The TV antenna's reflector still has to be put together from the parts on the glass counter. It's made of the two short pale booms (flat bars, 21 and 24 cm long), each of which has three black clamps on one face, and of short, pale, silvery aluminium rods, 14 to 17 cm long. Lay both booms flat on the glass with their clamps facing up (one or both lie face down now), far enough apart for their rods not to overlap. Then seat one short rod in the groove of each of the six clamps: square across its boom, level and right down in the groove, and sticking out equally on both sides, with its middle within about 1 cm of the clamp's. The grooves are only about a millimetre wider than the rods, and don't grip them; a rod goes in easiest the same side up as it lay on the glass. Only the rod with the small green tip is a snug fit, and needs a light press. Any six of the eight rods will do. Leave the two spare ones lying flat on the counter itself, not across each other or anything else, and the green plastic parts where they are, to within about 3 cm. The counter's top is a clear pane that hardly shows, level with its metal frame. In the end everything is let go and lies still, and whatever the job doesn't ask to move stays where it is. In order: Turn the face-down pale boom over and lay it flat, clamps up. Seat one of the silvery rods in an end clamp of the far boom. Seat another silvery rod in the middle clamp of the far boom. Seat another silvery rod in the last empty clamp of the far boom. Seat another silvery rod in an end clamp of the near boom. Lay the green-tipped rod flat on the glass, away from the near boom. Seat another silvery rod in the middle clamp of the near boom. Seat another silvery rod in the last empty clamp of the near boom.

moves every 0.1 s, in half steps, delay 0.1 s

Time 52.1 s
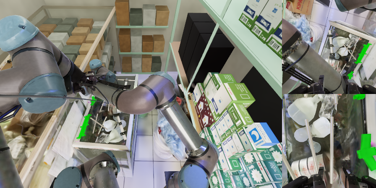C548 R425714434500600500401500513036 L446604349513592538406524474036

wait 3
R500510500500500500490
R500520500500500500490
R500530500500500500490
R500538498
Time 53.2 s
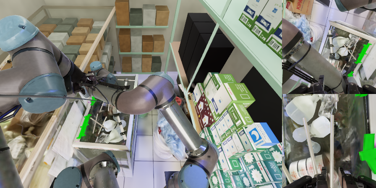C548 R425718434500600500401500513026 L446604349513592538406524474036

R500526498
R500518498
R500512498500498498492
R502510498500498498492
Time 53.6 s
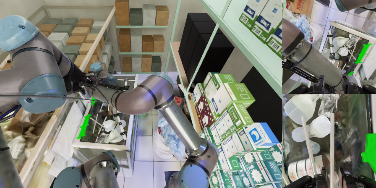C548 R425721434500600500401500512026 L446604349513592538406524474036

R502508500500498498474
R502506500500498500474
R500494500500500500481
R500484500500500500482
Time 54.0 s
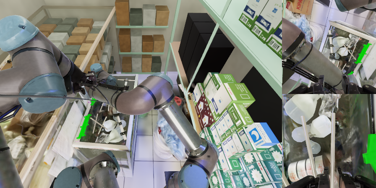C548 R425722433500600500401500512006 L446604349513592538406524474036

R500474500500500500494
R500466500500500500494
R498458502500500502494
R498454502
